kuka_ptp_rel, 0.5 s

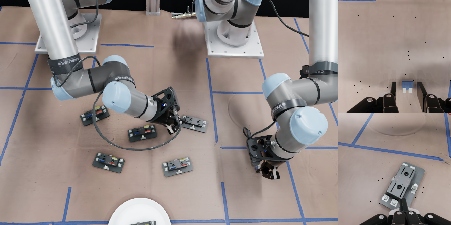R joints 108 -55 109 -150 -48 -82, 464 110 29, -15 67 -73, 98 21 0, 0. L joints -79 -120 -101 -48 90 99, 624 365 20, 0 0 -100, -100 -5 0, 32. Camera 871 14 798, -50 6 -86, 2 100 6

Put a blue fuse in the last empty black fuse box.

R: PTP_REL {A1 0.05, A2 0.48, A3 -0.05, A4 -0.47, A5 0.00, A6 0.06}
R: GRIP(0.4)
L: PTP_REL {A1 -0.02, A2 -0.25, A3 -0.02, A4 0.27, A5 0.00, A6 -0.02}
L: GRIP(31.7)
